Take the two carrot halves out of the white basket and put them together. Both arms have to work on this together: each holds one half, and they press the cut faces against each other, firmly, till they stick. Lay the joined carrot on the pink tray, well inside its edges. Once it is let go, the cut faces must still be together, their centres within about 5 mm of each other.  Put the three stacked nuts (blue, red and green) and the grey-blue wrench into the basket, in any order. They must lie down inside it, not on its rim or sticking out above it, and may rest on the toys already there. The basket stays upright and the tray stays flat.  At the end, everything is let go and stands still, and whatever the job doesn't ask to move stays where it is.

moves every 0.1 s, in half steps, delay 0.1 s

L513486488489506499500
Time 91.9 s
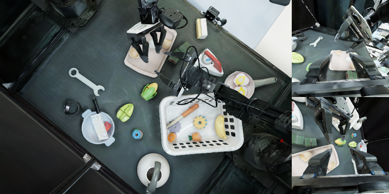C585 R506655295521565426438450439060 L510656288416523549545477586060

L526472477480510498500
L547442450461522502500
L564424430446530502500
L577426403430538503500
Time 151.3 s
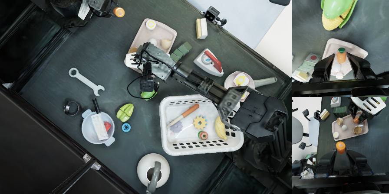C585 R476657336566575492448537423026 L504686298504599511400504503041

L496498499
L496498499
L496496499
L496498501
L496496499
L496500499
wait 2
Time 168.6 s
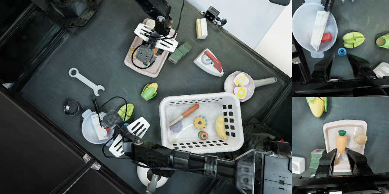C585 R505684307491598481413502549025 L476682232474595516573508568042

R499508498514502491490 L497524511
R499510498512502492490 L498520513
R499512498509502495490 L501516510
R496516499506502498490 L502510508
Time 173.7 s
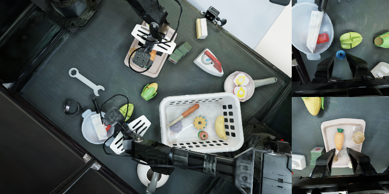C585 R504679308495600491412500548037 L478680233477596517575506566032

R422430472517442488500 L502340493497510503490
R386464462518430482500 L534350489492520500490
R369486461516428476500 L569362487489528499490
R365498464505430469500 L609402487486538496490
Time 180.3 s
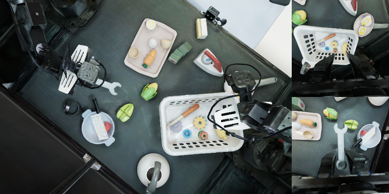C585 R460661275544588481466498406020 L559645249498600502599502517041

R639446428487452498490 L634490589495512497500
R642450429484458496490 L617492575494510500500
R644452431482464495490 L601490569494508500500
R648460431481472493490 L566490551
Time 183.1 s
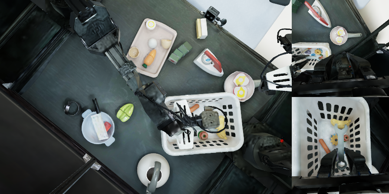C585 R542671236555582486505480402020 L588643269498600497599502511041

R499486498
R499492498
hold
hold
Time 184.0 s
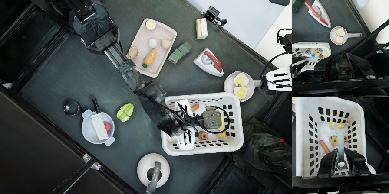C585 R543668236556582485504480402020 L588643269498600497599502511042

R507576515511498509490
R504572511509498508490
R500566508506498506490
R500560506504498505490
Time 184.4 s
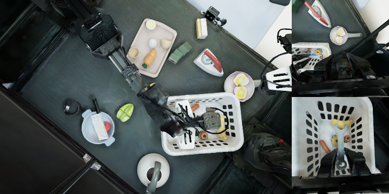C585 R544674237554583489504484401020 L588643269498600497599502511041

R499556504
R498554507506498505490
R499548509506498505490
R497540509506498505490
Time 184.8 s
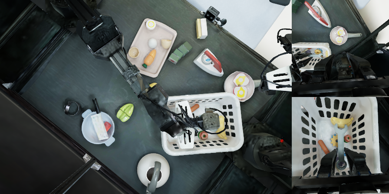C585 R544677236554583489504484401020 L588643269498600497599502511041

R499534509
R498532507
R498532507
R498528507
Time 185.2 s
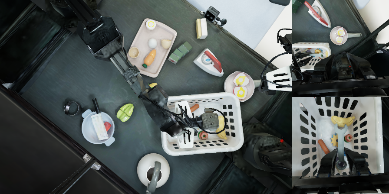C585 R544679237554584490504485401020 L588643269498600497599502511042

R500518506
R500516506
R499514504
R499512504
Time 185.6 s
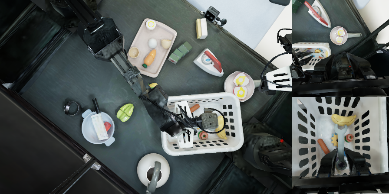C585 R544680237553584490505485401020 L588643269498600497599502511042

R499508502
R498504501
R499504502
hold
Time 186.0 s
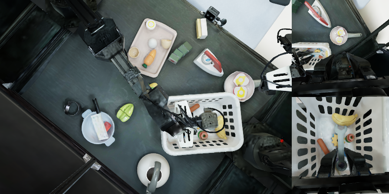C585 R544681237553584491505486401020 L588643269498600497599502511042

R498502501500500500514
R500500500500500500511
R498498499498500501509
R501488496
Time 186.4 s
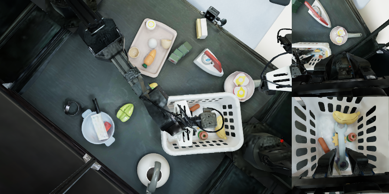C585 R543683238552585492505487401030 L588643269498600497599502511042

R501486496
R502478493
R503452495494500495500
R503424495494500494500
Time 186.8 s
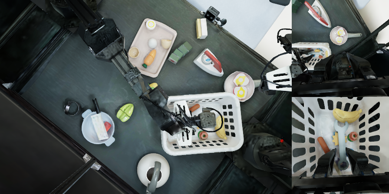C585 R543684238552585492505487401030 L588643269498600497599502511042

R499392502491500492500
R490378509491500492500
R481372519493500492500
R472376523494502494500
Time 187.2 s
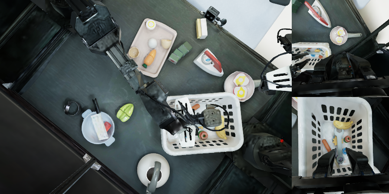C585 R543668239555583489506483402030 L588643269498600497599502511042

R473410521
R478434511
R487470504
R489488497
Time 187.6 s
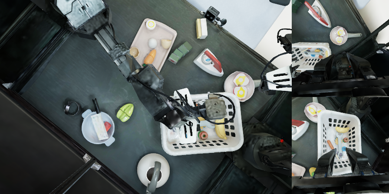C585 R540653243557581487506480402030 L588643269498600497599502511042

R490496495
R492496494
R492496494
R491494492
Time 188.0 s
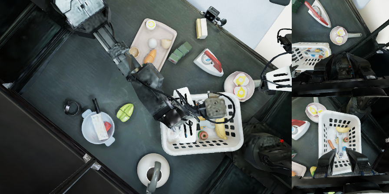C585 R540653244556582487506481402030 L588643269498600497599502511042

R493496492
R494496494
R497498497
hold
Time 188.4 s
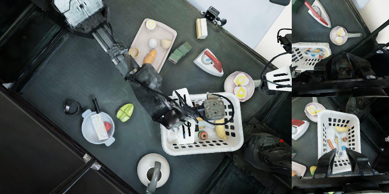C585 R539652243556582487505481402030 L588643269498600497599502511042

hold
hold
hold
hold
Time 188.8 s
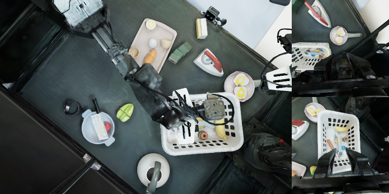C585 R539652243556581486504480402030 L588643269498600497599502511042

hold
hold
hold
hold
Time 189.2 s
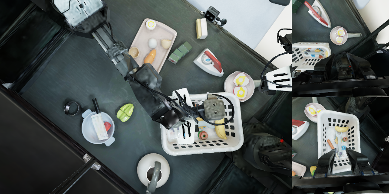C585 R539652243556581486504481402030 L588643269498600497599502511042

hold
hold
hold
hold
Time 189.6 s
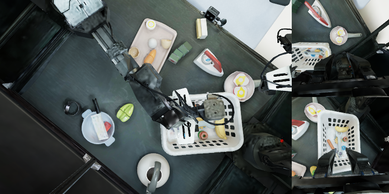C585 R539652243556581486504481402030 L588643269498600497599502511042

done
